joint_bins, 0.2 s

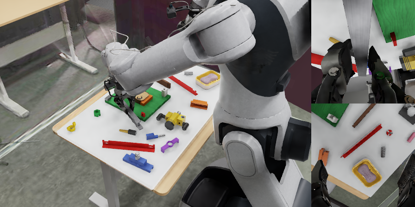R joints -72 -37 77 -127 -34 4 86, 369 -237 263, 35 24 -91, 57 -82 0, 109. L joints 27 -76 -12 -55 21 15 -83, 403 131 66, -23 6 -97, -41 -91 4, 19. Camera -219 846 883, 43 -64 -64, -83 -56 0

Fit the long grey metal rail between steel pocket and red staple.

128 128 128 128 128 128 128 230 125 129 134 121 132 107 127 0
